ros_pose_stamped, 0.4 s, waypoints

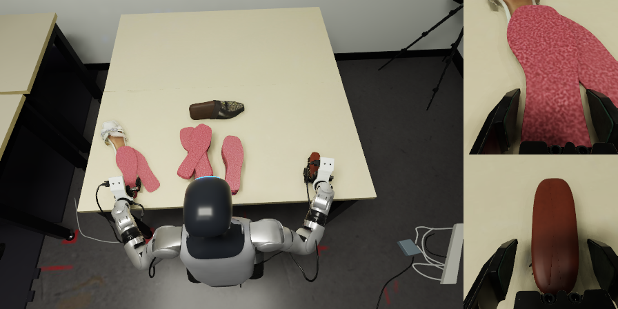R 283 -391 35, 80 -12 -58, -16 -99 -1, 69. L 291 365 12, 91 8 -41, 9 -100 1, 65. Camera -139 -43 1031, 46 -1 -89, -5 -100 -1
right_pose: {position: {x: 0.2831, y: -0.3907, z: 0.0350}, orientation: {x: 0.887, y: -0.075, z: 0.455, w: 0.032}}
right_gripper: {position: 0.0690}
left_pose: {position: {x: 0.2911, y: 0.3648, z: 0.0120}, orientation: {x: -0.839, y: -0.038, z: -0.543, w: 0.022}}
left_gripper: {position: 0.0646}

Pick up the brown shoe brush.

right_pose: {position: {x: 0.2831, y: -0.3914, z: 0.0348}, orientation: {x: 0.887, y: -0.074, z: 0.455, w: 0.032}}
right_gripper: {position: 0.0684}
left_pose: {position: {x: 0.2902, y: 0.3660, z: 0.0106}, orientation: {x: -0.839, y: -0.038, z: -0.543, w: 0.022}}
left_gripper: {position: 0.0640}
